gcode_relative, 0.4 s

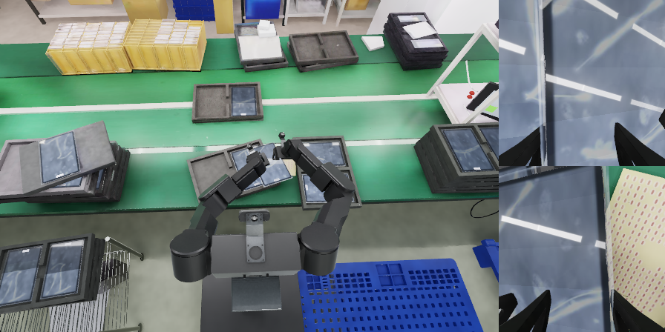R 560 -172 80, 15 34 -93, 20 -93 -30, 54. L 520 -71 76, 29 -21 -93, 32 -90 31, 57. Camera -159 34 1309, 48 -3 -88, -5 -100 1

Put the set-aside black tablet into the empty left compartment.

T1 G91 G1 X-10.1 Y50.0 Z5.7 A0.0 B0.1 C0.0 S52.6
T2 G91 G1 X-7.8 Y49.9 Z1.9 A-0.2 B0.0 C0.1 S55.8
